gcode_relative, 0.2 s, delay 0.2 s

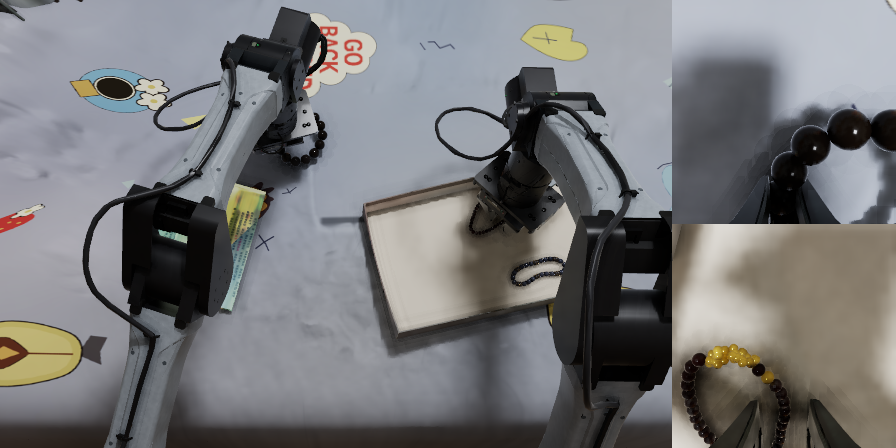R 395 -236 47, -1 1 -100, -74 -67 0, 24. L 525 84 44, 23 7 -97, 29 -96 0, 14. Camera -1 2 873, 43 -1 -91, 0 -100 0

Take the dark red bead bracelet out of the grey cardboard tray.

T1 G91 G1 X0.0 Y0.0 Z0.0 A0.0 B0.0 C0.0 S25.0
T2 G91 G1 X0.6 Y0.4 Z-0.1 A0.0 B0.0 C0.0 S0.0
